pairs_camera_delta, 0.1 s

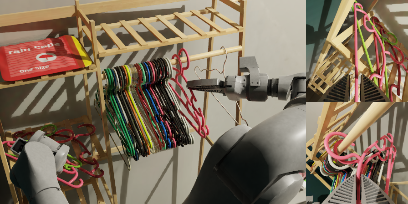R 124 -54 1225, -93 -4 37, 34 29 89, 8. L -314 215 1139, -23 32 92, 47 -79 39, 23. Camera 824, 0 -84 -54

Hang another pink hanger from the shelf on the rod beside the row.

R: position x=-1 y=-1 z=+3 rotation rx=-1.5 ry=+0.2 rz=-0.3 grip=-8 | L: position x=-3 y=-1 z=+6 rotation rx=+0.3 ry=-0.3 rz=+0.0 grip=-1
